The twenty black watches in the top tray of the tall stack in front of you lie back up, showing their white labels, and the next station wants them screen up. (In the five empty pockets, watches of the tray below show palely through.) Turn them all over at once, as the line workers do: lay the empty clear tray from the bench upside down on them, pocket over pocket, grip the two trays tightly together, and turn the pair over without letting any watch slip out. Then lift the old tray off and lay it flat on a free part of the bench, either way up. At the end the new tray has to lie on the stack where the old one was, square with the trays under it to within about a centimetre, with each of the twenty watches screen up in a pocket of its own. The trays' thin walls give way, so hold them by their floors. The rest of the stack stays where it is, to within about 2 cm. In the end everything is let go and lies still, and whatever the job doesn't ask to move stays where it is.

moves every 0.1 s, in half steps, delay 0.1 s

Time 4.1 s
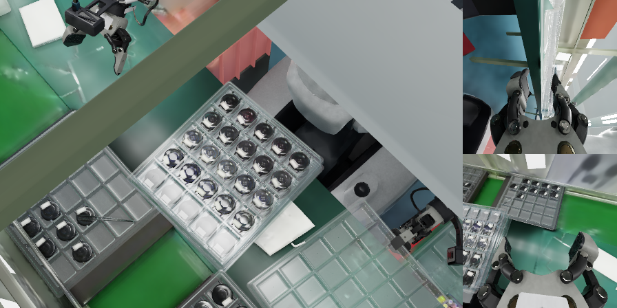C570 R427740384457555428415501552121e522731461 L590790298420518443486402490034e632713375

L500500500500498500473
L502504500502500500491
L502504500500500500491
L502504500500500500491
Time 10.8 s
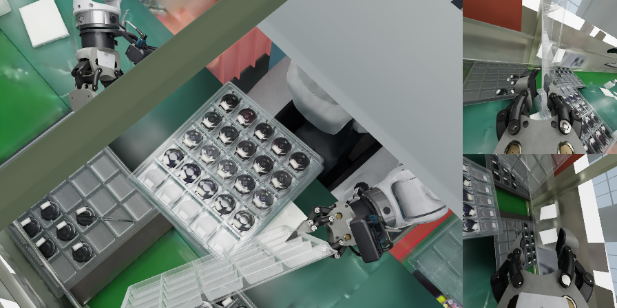C570 R446713341507534406454418467063e466704474 L525723287408500461461485591009e620716381

R560496460493472525493 L498498504419502466492e555492471
R560492460491472525495 L498500504419502466492e572488459
R560492460488474523494 L497502512419504464492
R558494460488474523500 L497502510421504466492
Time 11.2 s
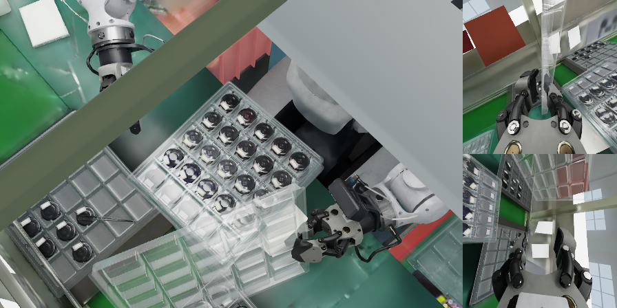C570 R457713334518532407475410464056e463705469 L525723286408500460464542583009e627715377

R556496461490474523494 L497502508425504468492
R548494465490478519495 L497502508434502471492
R535494473491484513500 L497504508452502477492
R528496479493488511500 L497502508460502482492e526490476
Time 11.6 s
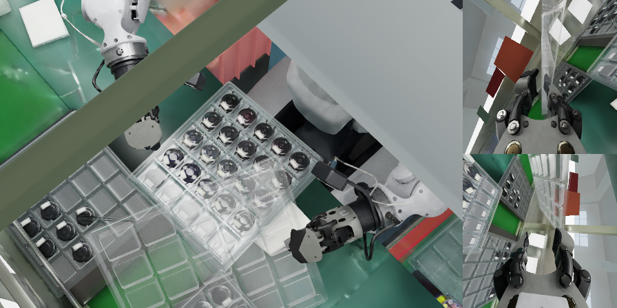C570 R467712327529529409495405468050e460708462 L525723286408500460479584549009e634713372

R526498482493490509500 L499500506459502484492e526490476
R524498484493490507500 L499504506465502485492
R517500486495492508500 L500504504473502487492
R513498489497494506500 L498504504479502490492
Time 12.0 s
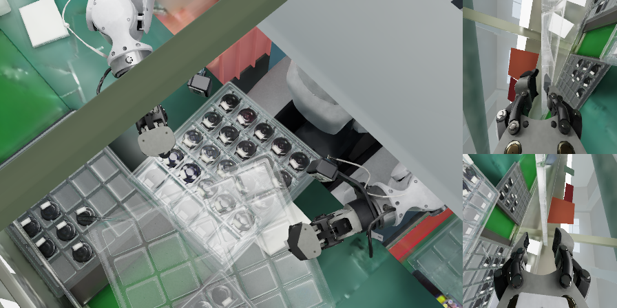C570 R472712323534527410503404473049e459710458 L525722287408500461489597524009e638711368

R511498493498496504500 L500504502485500492492
R509500493498496504495 L500502502485500492492
R511500493498494504495 L500502504481502492492e520490476
R511498491498496504500 L498500504479502492492e527488471
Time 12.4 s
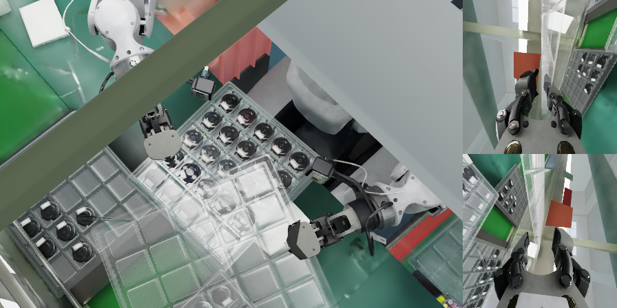C570 R475712322536526410508404475046e459711456 L525722287408500460495599511009e639711367

R509498491498496504500 L497506506481502490492
R507500495 L500506504491502493492
L500504504e509494491
hold
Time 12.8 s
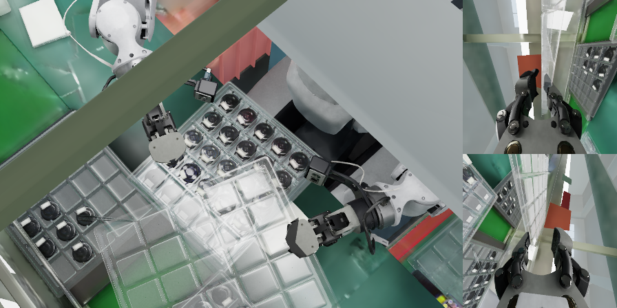C570 R476711321537526411510403476045e458711455 L525723287408500461500600500009e642710363

hold
hold
hold
R501508494496500498500 L500500502498500502492
R501514488492500497500
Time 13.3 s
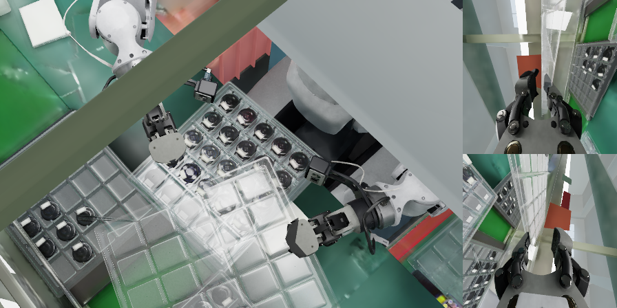C570 R476711320537525411510403477045e459712454 L525723287408500461500600500009e643709362

R504534478487498493500 L502504500500500502492
R505546468479498490500 Le516492477
R508550465483498488500 Le519490472
R511540465487498489500
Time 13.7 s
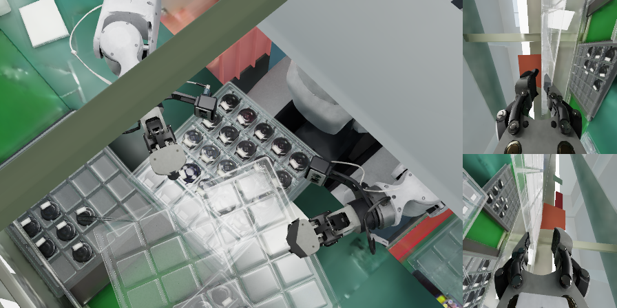C570 R477719314540511409505401491045e462717451 L525723287408499462499600500009e644709361

R509526469489500493500
R506516482494500495500
R508508485496500496495 Le517490470
R508504481496500498495 Le519488466
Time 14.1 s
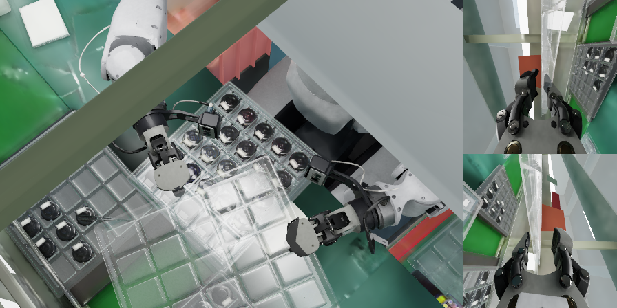C570 R478722310540504408502400496044e465721446 L525723287408499461499600499009e645708359

R510504481 L498502502
R506502484496500498500
R503502486
R503504490 Le515490473
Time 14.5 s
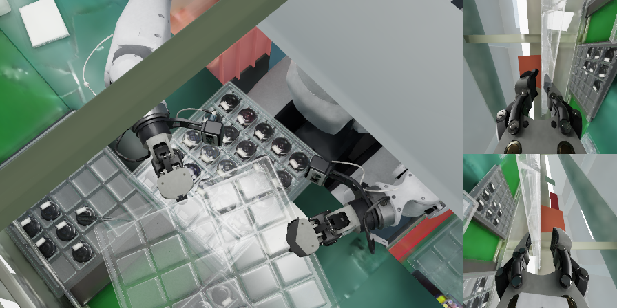C570 R480722307540501408501400499040e466723443 L525723287408499462499600500009e647707356

R505500492 Le515490471
R505502490498500500500
R503502488
R503502492
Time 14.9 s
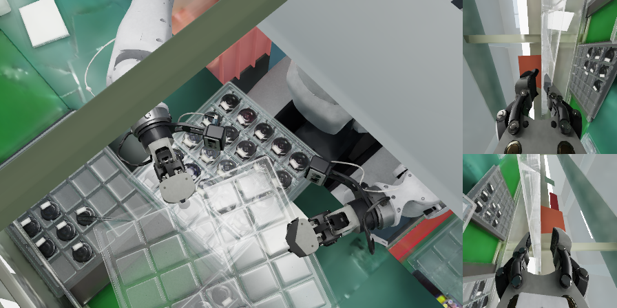C570 R481723305541501409500400500040e467724442 L525723287408499462499600499009e649706353

R500500496500500500460 Le510492481
R498500498500500500460 Le510492483
R498500500500500500473
R500500500500500500492
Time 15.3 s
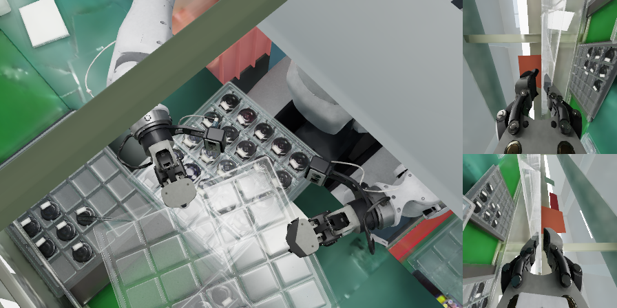C570 R481723304541500409500400500008e467724441 L525723287408499461499600499009e650705351

R500500500500500500492
R500500500500500500492
hold
hold
hold
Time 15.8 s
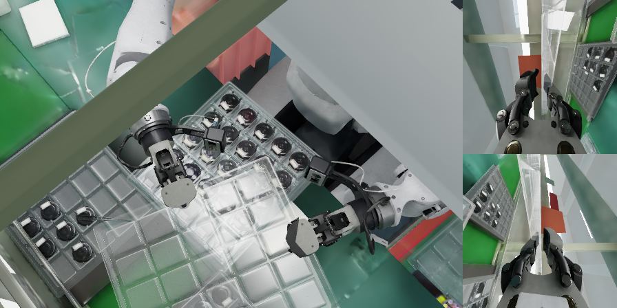C570 R481723304541500409500400500008e467724441 L525723287408499461499600499009e650705351

hold
L500500500500500500514
L500500500500500500505
hold
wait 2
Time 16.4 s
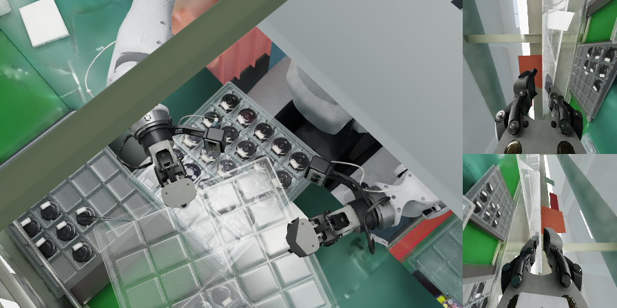C570 R481723304541500409500400500008e467724441 L525723287408499461499600500015e650705351

hold
hold
L515500508500500500520
L531500513500500500520
R495502508 L551504515500504498519
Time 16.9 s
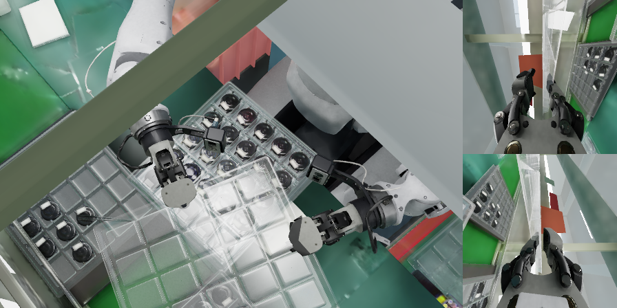C570 R481723304541500409500400500008e467724441 L527723288408498461498600499027e651703352

R488504515 L567504513500508498509
R489502513500498500493 L552506507500506496505e530442497
R475504530498496500493 L543508490501512492505e529448469
R459508548498494500493 L546504480501522492500
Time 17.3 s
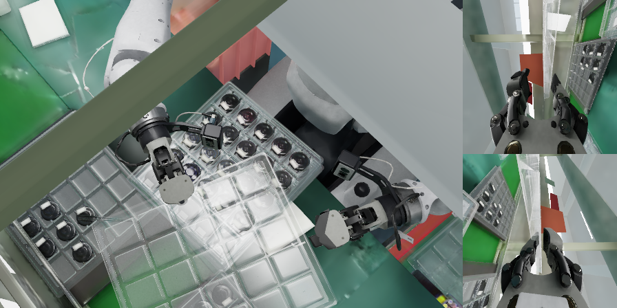C570 R479723307542500409500400500008e466723443 L537723290406499466499600500041e657692353

R457514544502496500493 L543504476499520492500
R459514544502496500493 L537506473499518492500
R457512552500494500493 L537504471501522492500
R448516557500494500493 L539504468499524492500
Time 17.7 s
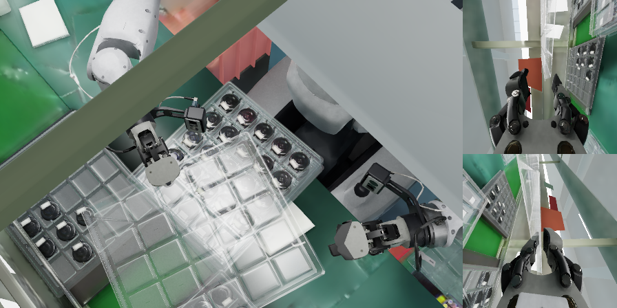C570 R472725316547499412500400501008e464720448 L545723286402504481503600502044e661684344

R464512535 L524502478498514496500
R472516535502496500493 L515508489499516494506
R475516552500490500493 L514514497499524492506
R466520555500494500493 L515516491499524490500
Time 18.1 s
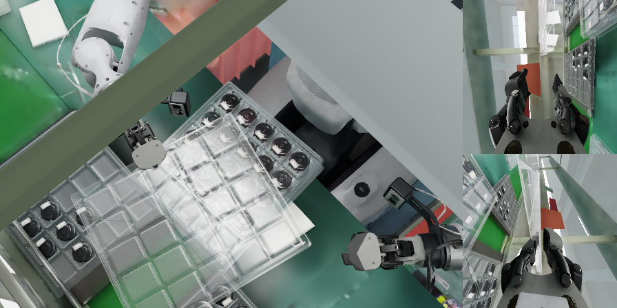C570 R466728325552499414499400501008e463717453 L550724283400508496508600501048e662681335

R487528553500492500493 L499524510499524490500
R508538557500488500493 L485534527497526490500
R513538552502488500493 L485534531499524492500
R519540548502488500493 L485532531499522492500
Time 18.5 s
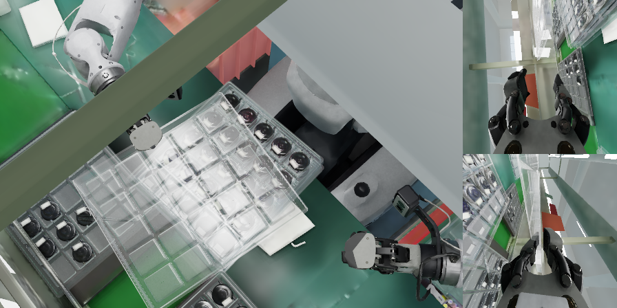C570 R465734337558499419500400501008e463715457 L549729286402515514514599498049e660680325

R527540549500486498493 L483534534497524490500
R533546551500486498493 L480534536497526490500
R519528532500492498493 L488522521499516494500
R517530532502492498493 L488524523499516494500
